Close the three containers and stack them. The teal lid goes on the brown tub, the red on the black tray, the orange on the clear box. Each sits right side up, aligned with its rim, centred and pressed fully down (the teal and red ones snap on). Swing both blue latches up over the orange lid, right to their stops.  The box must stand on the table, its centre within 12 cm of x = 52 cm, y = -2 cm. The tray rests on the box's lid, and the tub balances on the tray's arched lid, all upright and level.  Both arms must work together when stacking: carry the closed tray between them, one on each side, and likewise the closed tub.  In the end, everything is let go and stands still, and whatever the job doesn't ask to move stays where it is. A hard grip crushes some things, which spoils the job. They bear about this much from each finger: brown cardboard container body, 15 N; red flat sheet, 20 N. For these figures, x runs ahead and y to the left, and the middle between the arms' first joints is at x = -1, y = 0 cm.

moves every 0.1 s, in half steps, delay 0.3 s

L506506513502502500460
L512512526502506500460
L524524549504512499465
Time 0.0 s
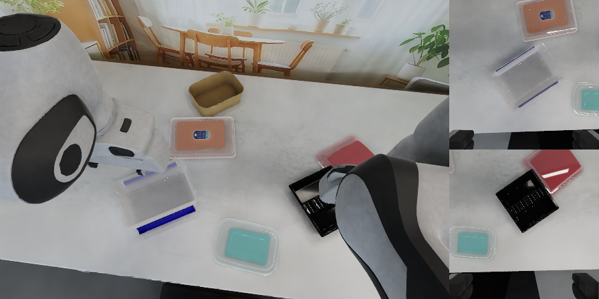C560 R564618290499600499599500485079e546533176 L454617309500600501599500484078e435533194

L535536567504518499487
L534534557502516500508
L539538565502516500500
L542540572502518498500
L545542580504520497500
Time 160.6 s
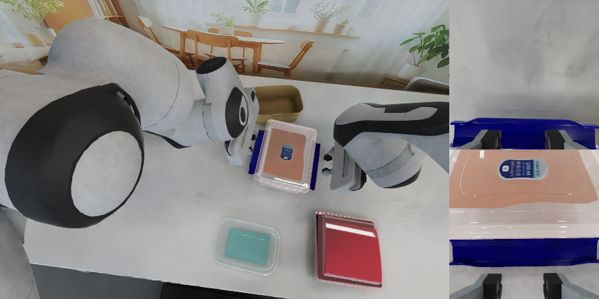C560 R573678341455589512528501596033e585549255 L522676355539591487527503596035e457554286

R517514503509498521500 L479528509498498476500
R513526504509498517500 L481538509501500480500
R505534505506498515500 L489544510502500486500
R501534508506498513500 L493544509502498489500
R502532510506500511500 L496540511505498491500
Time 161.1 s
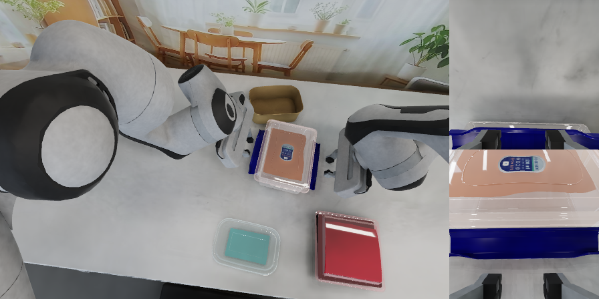C560 R575681340448585514527501596033e591553255 L521679355552584483527503596035e450558291

R506522511507500507500 L494530513505496493500
R504516512509500505500 L494524513507496495500
R502512512509500505500 L494520513507496495500
R500510512507500505500 L494518513507496495500
R498508512507500505500 L496518513508496497500
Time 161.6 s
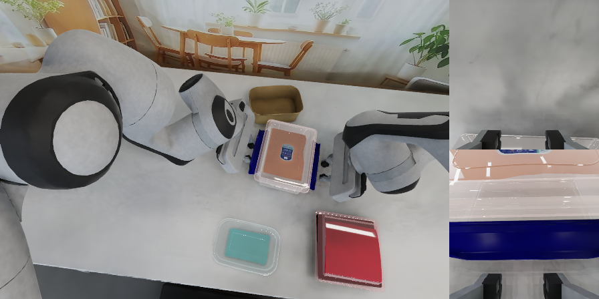C560 R573687340445582513527503596033e594557257 L523685354555581481528504596035e449562294

R498508514507500505500 L500518510508496497500
R500506512507500503500 L498516511508498497500
R504504512507500503500 L494514511506496497500
R508500511507502503500 L490510514506496497500
R511500508507502505500 L484510515506496497500
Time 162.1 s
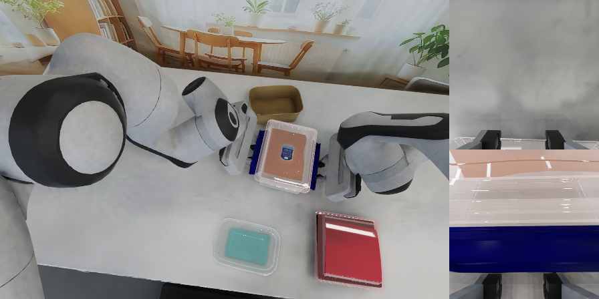C560 R570688341445582513526503596033e594559258 L525687353555581481528503596035e450564295

R513500508507502505500 L484508515506496497500
R515500508507502505500 L482508515506496497500
R515500508507502505500 L484508513506496497500
R513500506505502505500 L483508509
R511500502 L486506504
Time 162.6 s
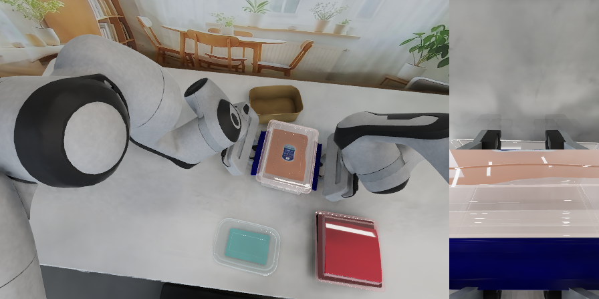C560 R569689342445582513526502597033e594559259 L526687354556581482528503596035e450565295

R506498501 L492502501
hold
R498498498 L501496496
R496498499 L503496495
R496498499 L503496495
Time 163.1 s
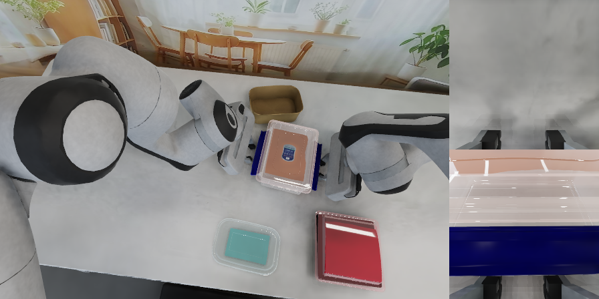C560 R571689343444581516527500596033e595560258 L524689355557581484526500596035e449565296

R498498498 L501496496
L500498498
L500498498
hold
hold
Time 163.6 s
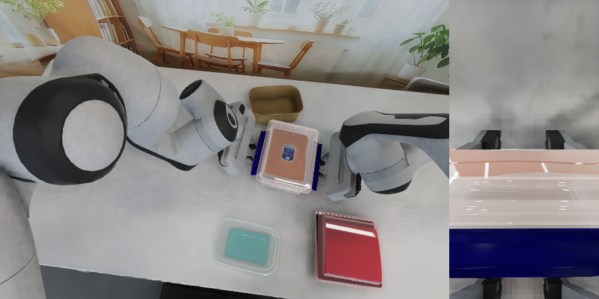C560 R571689343443581516527500596033e596560258 L524689355557581484526500596035e449565296

hold
R498498498500500498522 L505498493500500502520
R495498497500500498522 L511498490500502502520
R493492497499500496512 L514492488500502502511
R493486495 L515486490
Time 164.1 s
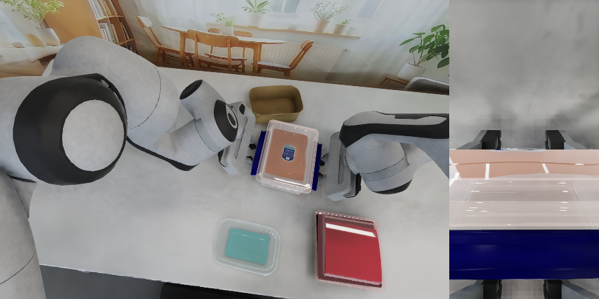C560 R571689343443580516527500596038e596560258 L524689355557581484526500596039e449565296

R495478495 L507478493
R499470494 L499472496
R503464491 L493468497
R504462489 L489464498
R504460485 L489462496
